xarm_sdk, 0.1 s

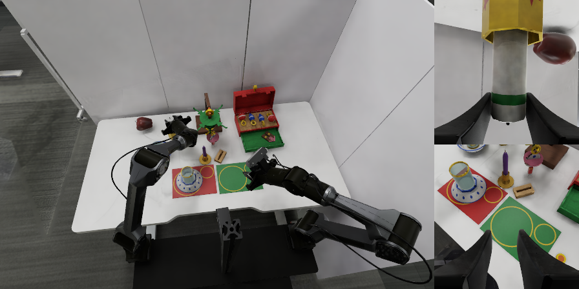R 195 -120 212, 52 49 -70, 68 -73 0, 29. L 530 194 124, 79 49 -37, -53 85 -1, 36. Camera -181 10 975, 55 -2 -84, -7 -100 -1
right.set_servo_cartesian([194.6, -119.9, 212.2, -179.7, -45.8, 42.6])
right.set_gripper_position(244)
left.set_servo_cartesian([530.4, 194.4, 124.3, -179.1, 68.2, -147.2])
left.set_gripper_position(303)

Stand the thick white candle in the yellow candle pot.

right.set_servo_cartesian([194.6, -120.2, 212.2, -179.8, -45.8, 42.6])
right.set_gripper_position(252)
left.set_servo_cartesian([528.4, 195.3, 88.1, -179.0, 67.4, -146.8])
left.set_gripper_position(0)
